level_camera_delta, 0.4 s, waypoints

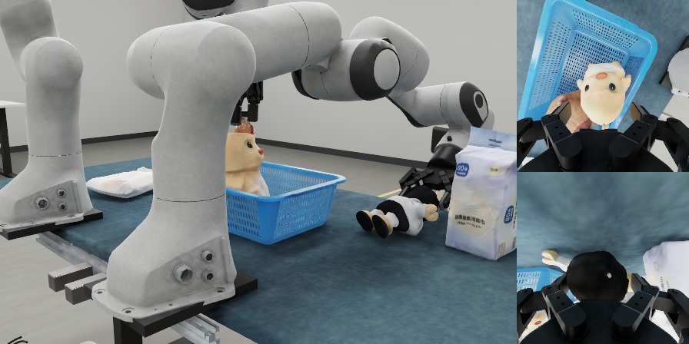R 353 286 1014, -61 50 -61, 69 -5 -73, 85. L -28 109 1010, -3 100 -1, -36 -2 -93, 84. Camera 342, 0 21 98, 100 0 0

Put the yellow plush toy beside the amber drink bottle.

R495420500516508477500 L495553501500499496500
